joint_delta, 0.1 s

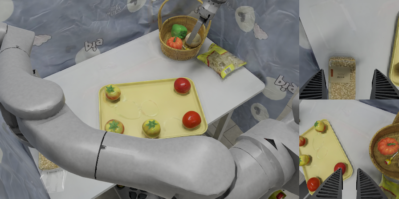R joints 44 -45 -141 -81 101 -59 34, 550 -231 213, 9 35 -93, 54 -80 -25, 37. L joints -14 46 109 -61 -69 79 -34, 556 391 103, 0 -3 -100, -32 -95 3, 119. Camera -46 379 906, 50 -34 -80, -56 -83 0

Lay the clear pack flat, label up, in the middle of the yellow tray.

R501498499498502500498501 L484500526497525499465501
